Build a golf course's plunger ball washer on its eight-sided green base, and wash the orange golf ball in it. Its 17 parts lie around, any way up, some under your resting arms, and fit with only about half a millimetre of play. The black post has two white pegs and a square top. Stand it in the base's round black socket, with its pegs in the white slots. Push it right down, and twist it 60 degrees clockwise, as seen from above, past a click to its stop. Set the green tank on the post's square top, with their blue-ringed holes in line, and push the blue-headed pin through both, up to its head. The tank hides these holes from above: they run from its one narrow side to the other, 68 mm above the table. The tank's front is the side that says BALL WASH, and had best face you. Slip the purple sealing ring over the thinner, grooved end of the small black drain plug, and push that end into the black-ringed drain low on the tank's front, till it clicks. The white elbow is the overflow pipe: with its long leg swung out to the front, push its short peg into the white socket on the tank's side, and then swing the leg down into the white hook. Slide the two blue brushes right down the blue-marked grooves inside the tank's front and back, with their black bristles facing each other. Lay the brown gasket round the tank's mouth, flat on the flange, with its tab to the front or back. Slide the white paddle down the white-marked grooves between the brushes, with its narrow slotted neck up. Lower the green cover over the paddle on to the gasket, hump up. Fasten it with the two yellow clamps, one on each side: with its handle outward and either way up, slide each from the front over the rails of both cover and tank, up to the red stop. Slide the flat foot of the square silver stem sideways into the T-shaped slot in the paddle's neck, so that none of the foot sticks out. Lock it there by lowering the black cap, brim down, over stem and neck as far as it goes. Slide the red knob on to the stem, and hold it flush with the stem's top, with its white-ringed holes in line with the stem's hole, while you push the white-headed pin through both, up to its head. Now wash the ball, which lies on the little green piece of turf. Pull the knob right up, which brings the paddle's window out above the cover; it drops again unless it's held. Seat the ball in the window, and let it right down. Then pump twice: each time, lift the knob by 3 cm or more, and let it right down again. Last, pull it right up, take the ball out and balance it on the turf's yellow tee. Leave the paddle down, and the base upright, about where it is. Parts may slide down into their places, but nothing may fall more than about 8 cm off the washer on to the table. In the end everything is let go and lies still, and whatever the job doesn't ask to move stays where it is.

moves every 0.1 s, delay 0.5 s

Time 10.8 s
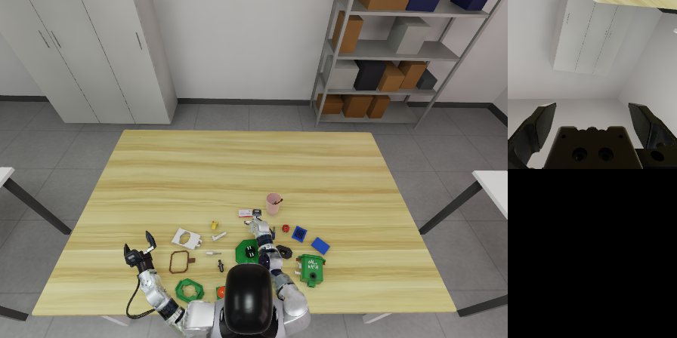C550 R510767388503586552400501504016e521715325 L394722350448490585418533454085e447743283

R500502498
R500502499
hold
R500502498
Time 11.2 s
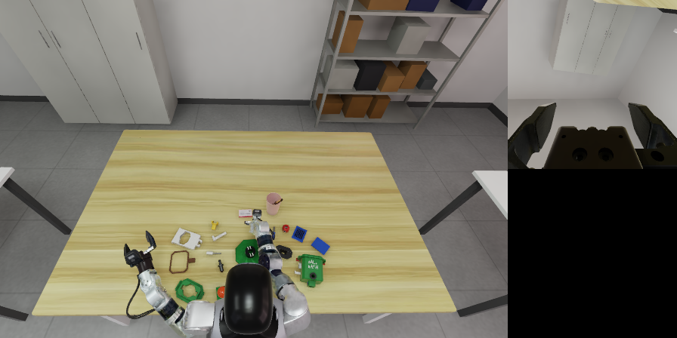C550 R510767388503585552400501505016e521715325 L394722350448490585418533454085e447743283

R500502499
hold
R500502499
R500499498
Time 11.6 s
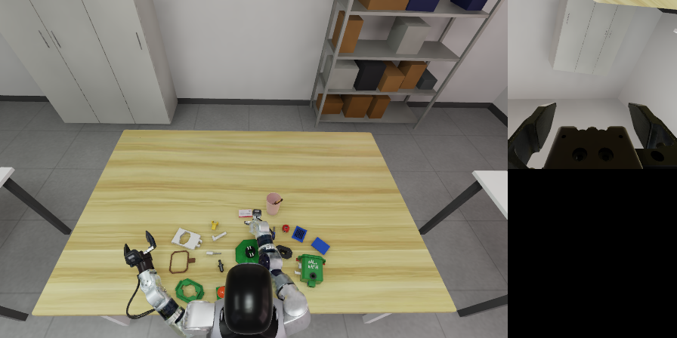C550 R510767388503586552400501504016e521715325 L394722350448490585418533454085e447743283

R500495498
R501487499
R501480500
R507475504503501499490
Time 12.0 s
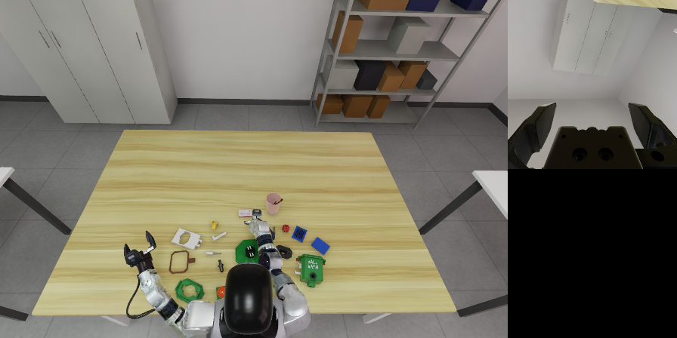C550 R510767388503586552400501504016e521715325 L394722350448490585418533454085e447743283

R513474506505501498490
R510474511512494500490
R506475516519486502490
R487468522524476506490
